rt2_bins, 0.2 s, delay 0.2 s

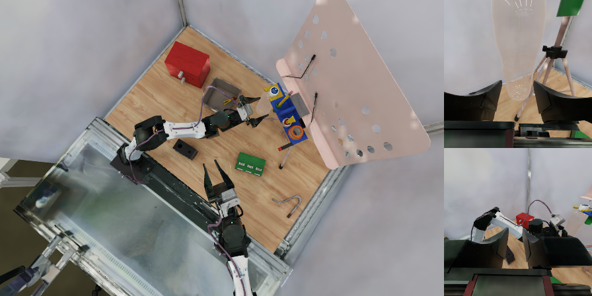R 191 -56 423, 53 81 26, 84 -53 -5, 31. L 523 -66 238, 86 -47 19, -48 -88 -4, 74. Camera 170 -107 1087, 13 8 -99, 60 -80 1

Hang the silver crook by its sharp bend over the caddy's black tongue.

0 132 114 117 123 143 118 168 129 128 129 128 128 128 45
